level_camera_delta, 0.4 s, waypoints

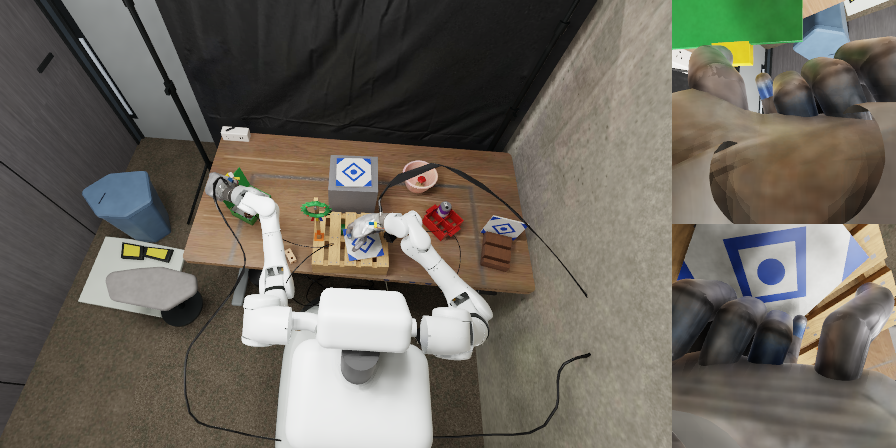R 77 1242 594, -27 87 -42, 14 -40 -91, 60, tips -53 -135 220, -57 -214 221, -19 -163 136, 2 -167 131, 22 -172 125. L -443 1186 842, -4 86 51, -99 -8 6, 33, tips -43 141 215, -44 195 218, -11 152 137, 10 155 132, 31 158 127. Camera 1379, 0 88 48, 100 -1 0

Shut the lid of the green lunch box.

R479502488499496495501t500500500i500500500 L490500507500499506502t500500500i500499500
